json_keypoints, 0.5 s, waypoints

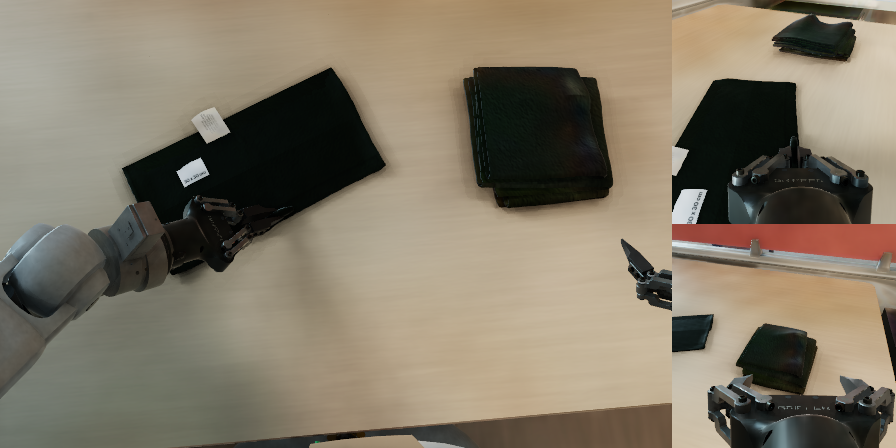R 298 -350 180, 79 19 -58, 24 -97 1, 102. L 392 68 16, 33 -75 -57, -91 -41 0, 9. Camera 91 17 1017, 27 -2 -96, -9 -100 0
{"right": {"points": [203.1, -372.3, 250.2, 283.2, -290.6, 179.4, 312.7, -408.8, 181.2]}, "left": {"points": [352.4, 158.1, 84.6, 379.0, 62.3, 15.9, 405.1, 74.0, 15.7]}}

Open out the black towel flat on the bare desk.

{"left": {"points": [365.9, 163.5, 119.1, 396.5, 69.5, 50.3, 414.7, 77.6, 50.2]}}
